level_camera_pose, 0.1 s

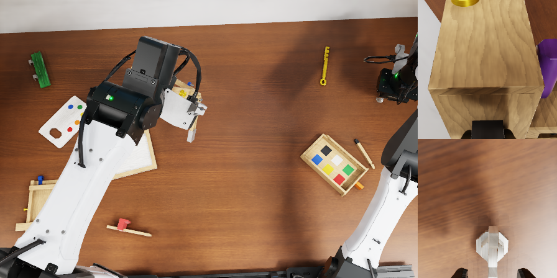R 494 858 470, 5 99 16, 96 0 -28, 26. L -116 618 356, -10 78 62, -45 52 -72, 14. Camera 896, 0 93 37, 100 0 0
R623714367505599516596500472026 L471654339490578562455552428014

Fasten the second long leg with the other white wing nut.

R624717368504598517596501473026 L471654339490578562455552428000
